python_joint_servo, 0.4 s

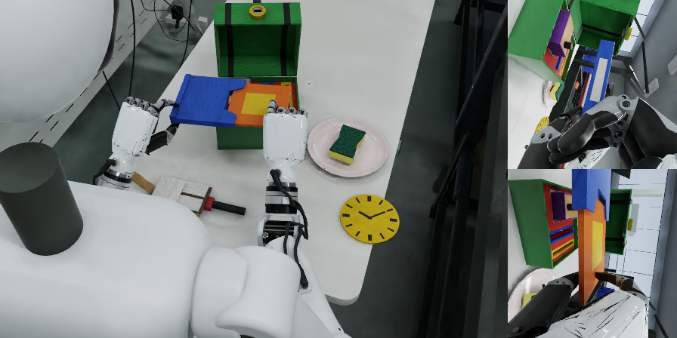R joints -9 -19 28 -103 78 28 -28, 488 -153 205, 95 16 -27, 26 8 96, 7, tips 10 112 189, 8 152 198, -6 116 148, -24 121 145, -43 126 152. L joints -17 20 -47 -96 -60 24 49, 457 41 196, 70 -70 -11, 21 6 98, 22, tips 36 107 188, 39 161 196, 43 120 148, 60 122 142, 74 130 132. Camera -249 -266 938, 62 13 -77, 21 -98 0
right.servo_j([-0.162, -0.333, 0.495, -1.806, 1.369, 0.489, -0.492])
right.gripper.move(0.007)
right.move_thumb(0.010, 0.112, 0.189)
right.move_index(0.008, 0.152, 0.198)
right.move_middle(-0.006, 0.116, 0.148)
right.move_ring(-0.024, 0.121, 0.145)
right.move_little(-0.043, 0.126, 0.152)
left.servo_j([-0.302, 0.341, -0.813, -1.670, -1.039, 0.415, 0.852])
left.gripper.move(0.022)
left.move_thumb(0.036, 0.107, 0.188)
left.move_index(0.039, 0.161, 0.196)
left.move_middle(0.043, 0.120, 0.148)
left.move_ring(0.060, 0.122, 0.142)
left.move_little(0.074, 0.130, 0.132)

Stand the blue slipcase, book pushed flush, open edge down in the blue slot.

right.servo_j([-0.180, -0.281, 0.539, -1.793, 1.425, 0.522, -0.466])
right.gripper.move(0.000)
right.move_index(0.008, 0.153, 0.198)
left.gripper.move(0.000)
